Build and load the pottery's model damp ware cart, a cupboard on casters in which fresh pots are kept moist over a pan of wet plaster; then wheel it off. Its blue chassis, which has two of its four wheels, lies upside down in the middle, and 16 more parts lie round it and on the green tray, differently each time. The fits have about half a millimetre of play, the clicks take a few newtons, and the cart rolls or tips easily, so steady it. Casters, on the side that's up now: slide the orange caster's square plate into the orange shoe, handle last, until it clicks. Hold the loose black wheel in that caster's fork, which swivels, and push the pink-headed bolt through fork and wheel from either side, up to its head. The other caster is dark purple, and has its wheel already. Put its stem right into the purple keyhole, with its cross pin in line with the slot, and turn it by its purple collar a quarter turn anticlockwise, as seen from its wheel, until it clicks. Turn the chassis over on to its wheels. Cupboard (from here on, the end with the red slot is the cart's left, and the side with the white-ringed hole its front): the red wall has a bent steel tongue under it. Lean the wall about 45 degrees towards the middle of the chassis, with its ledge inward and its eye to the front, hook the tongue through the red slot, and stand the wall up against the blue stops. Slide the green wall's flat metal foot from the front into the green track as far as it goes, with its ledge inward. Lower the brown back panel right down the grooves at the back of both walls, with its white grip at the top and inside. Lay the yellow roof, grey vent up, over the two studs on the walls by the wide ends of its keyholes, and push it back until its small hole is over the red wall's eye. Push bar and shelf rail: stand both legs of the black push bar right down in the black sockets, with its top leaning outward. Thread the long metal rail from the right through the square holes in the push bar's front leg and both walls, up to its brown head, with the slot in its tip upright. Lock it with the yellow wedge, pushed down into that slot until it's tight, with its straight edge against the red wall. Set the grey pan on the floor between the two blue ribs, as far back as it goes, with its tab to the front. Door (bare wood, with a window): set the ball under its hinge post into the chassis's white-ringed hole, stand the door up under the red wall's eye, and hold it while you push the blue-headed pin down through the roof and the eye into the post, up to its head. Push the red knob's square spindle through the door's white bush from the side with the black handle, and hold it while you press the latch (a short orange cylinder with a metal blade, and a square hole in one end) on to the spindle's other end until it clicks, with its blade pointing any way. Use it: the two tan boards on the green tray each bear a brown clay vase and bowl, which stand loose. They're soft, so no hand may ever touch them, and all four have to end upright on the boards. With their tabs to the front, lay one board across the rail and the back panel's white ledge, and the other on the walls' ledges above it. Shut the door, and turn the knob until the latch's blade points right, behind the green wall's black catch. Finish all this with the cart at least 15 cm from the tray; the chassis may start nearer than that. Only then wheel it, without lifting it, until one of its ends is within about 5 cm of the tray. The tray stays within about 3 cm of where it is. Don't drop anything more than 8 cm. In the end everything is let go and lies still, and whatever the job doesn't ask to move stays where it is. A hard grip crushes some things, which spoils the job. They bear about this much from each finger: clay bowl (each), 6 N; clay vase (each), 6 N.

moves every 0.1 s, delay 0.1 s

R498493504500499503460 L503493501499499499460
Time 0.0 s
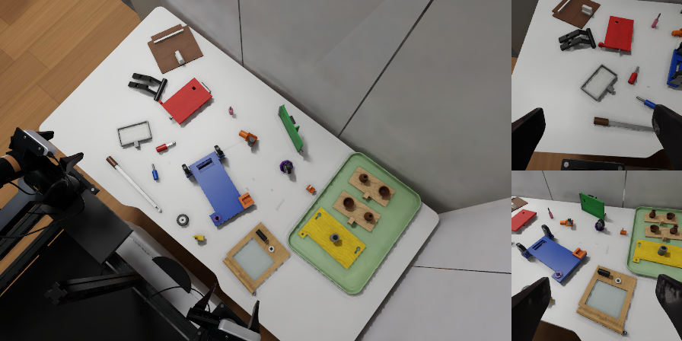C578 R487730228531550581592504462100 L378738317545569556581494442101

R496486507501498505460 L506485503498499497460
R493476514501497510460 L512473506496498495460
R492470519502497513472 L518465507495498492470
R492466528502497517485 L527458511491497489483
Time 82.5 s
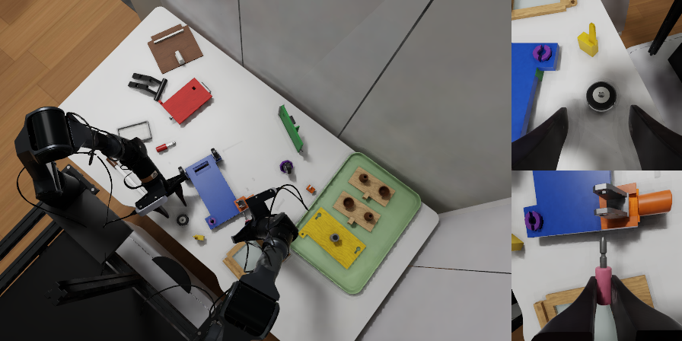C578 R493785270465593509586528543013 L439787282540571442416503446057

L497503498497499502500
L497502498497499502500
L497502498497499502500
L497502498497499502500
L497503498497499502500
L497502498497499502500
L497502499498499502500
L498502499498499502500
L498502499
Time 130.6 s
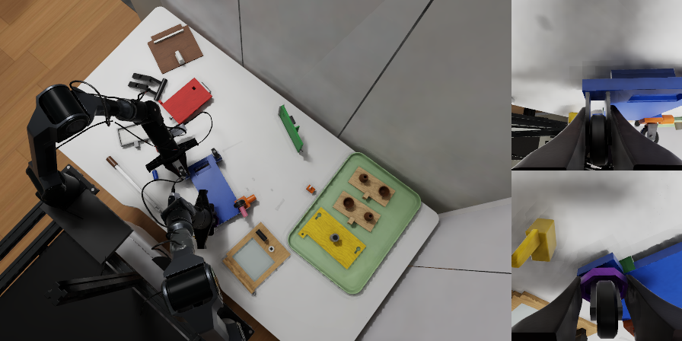C578 R466791273528596502496499600040 L445787308536570438586499550019

R501503498498474498490 L498503501
R500503498498473499490 L498503500
R501503497498474499490 L498503501
R501503497498474499490 L498503501
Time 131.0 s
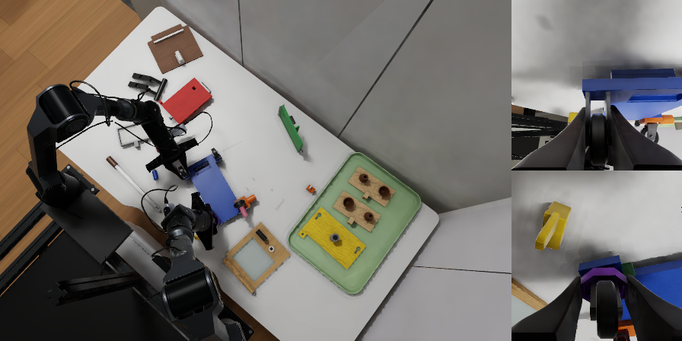C578 R466791273527596510468499595040 L445787308536570438586499550019

R501504497498476499490 L498503501
R501504497498477499490 L498503500
R502503498498485499490 L498503501
R502503497498492499490 L498503501
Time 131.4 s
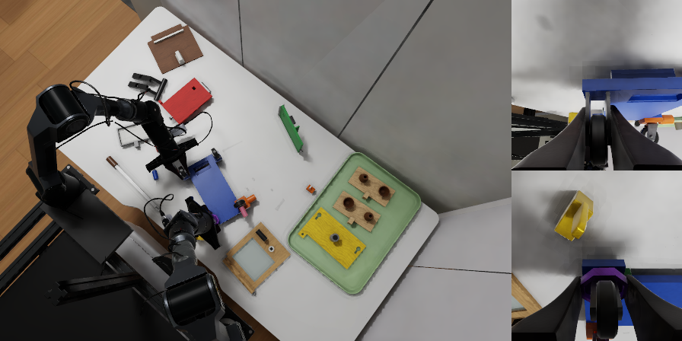C578 R466791274523596516445499584040 L445787308536570438586499550019

R501501499499499499490 L498503501
R500499500500502499490 L498503501
L498503501
L498503501
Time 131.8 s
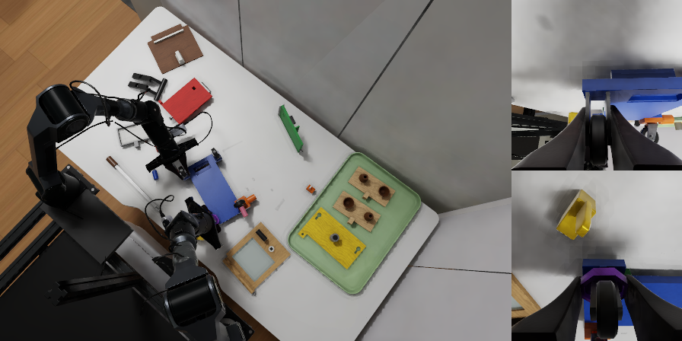C578 R466791274523596517445499583040 L445787308536570438586499550019

L498503501
L498503501
L498503500
L498503501
L498503501
L498503500
R500500501500501499514 L499502500500500501514
R500500501500501499511 L500500500500500500511
R500500501500500499509 L499500500500500500509
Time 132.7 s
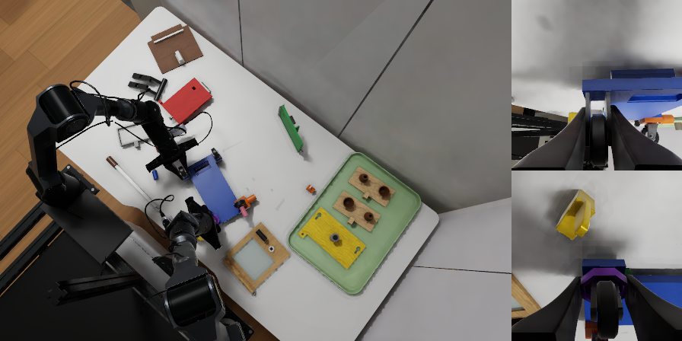C578 R466791273523596516445499584045 L445788308536570439586500550025

R499498502 L500498499
R499497502 L500497499
R499497502 L501497500
R499497502 L501497500
R499498502 L501497500
R498498502 L501497500
R498498502 L501497500
R498498502 L501497500
R499498502 L501497500
R499498502 L501498500
R499498502 L501498500
R499498502 L500498500
R499498502 L500498500
R499498502 L501498500
R499498502 L501498500
R499498502 L501498500
R499498501 L501498500
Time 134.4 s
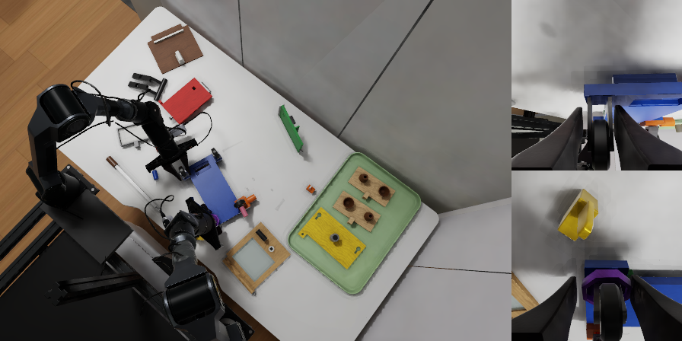C578 R467791273524596516445500584050 L445788308536570439586500550029

L500498499
L500498500
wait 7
R498492499 L499494505
R496484499 L496488511
R495477499500505501540 L492480518
R494475498500509502540 L489475522
